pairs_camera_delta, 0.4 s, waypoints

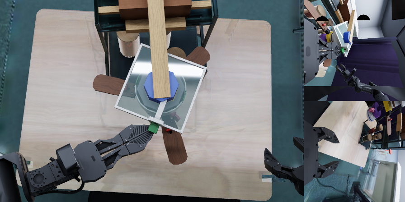R 353 125 1037, -23 -43 87, 93 -36 7, 79. L -7 68 836, 86 -43 27, 48 86 -18, 0. Camera 1206, 0 -20 -98

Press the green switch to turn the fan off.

R: position x=+0 y=+0 z=+0 rotation rx=+0.0 ry=-0.1 rz=+0.1 grip=+1 | L: position x=+1 y=-1 z=-10 rotation rx=+0.1 ry=+0.1 rz=+0.1
